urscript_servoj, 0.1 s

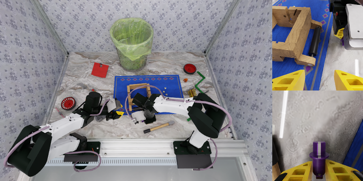R joints 54 98 56 -44 -3 -50, 163 -62 28, 0 7 -100, 97 25 2, 14. L joints -25 66 17 9 43 29, 197 90 97, 23 -85 -47, -97 -25 -1, 35. Camera -112 -2 853, 50 0 -87, 0 -100 -1
servoj([0.9509, 1.7133, 0.9695, -0.7679, -0.0497, -0.8707]) # right
rq_move(216) # right
servoj([-0.4403, 1.1457, 0.2931, 0.1652, 0.7478, 0.5143]) # left
rq_move(159) # left

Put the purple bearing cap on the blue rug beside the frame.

servoj([0.9341, 1.7377, 0.9720, -0.7624, -0.0504, -0.8810]) # right
rq_move(255) # right
rq_move(158) # left
